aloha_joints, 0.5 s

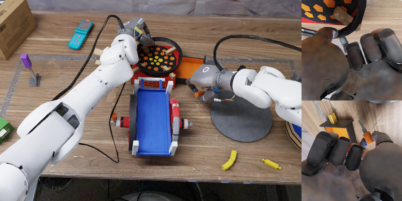R joints -28 -58 -46 -105 -49 13 28, 557 -144 57, 15 -6 -99, -91 -41 -12, 14, tips -48 -149 236, -46 -171 235, -21 -141 139, -5 -146 136, 10 -155 126. L joints 9 4 47 -46 23 25 1, 786 13 80, 26 -43 -86, 88 48 2, 6, tips -40 155 222, -42 170 222, -19 147 133, 3 148 132, 18 156 121. Camera -6 14 848, 56 0 -83, 1 -100 1
[0.150, 0.072, 0.828, -0.809, 0.400, 0.445, 0.022, 0.07, -0.040, 0.155, 0.222, -0.042, 0.170, 0.222, -0.019, 0.147, 0.133, 0.003, 0.148, 0.132, 0.018, 0.156, 0.121, -0.488, -1.020, -0.801, -1.831, -0.851, 0.221, 0.482, 0.15, -0.048, -0.149, 0.236, -0.046, -0.171, 0.235, -0.021, -0.141, 0.139, -0.005, -0.146, 0.136, 0.010, -0.155, 0.126]

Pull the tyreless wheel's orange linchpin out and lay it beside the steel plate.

[0.150, 0.072, 0.828, -0.809, 0.400, 0.445, 0.022, 0.00, -0.040, 0.155, 0.222, -0.042, 0.170, 0.222, -0.019, 0.147, 0.133, 0.003, 0.148, 0.132, 0.018, 0.156, 0.121, -0.412, -0.881, -0.944, -1.759, -1.160, 0.165, 0.570, 0.00, -0.048, -0.149, 0.236, -0.046, -0.171, 0.235, -0.021, -0.141, 0.139, -0.005, -0.146, 0.136, 0.010, -0.155, 0.126]
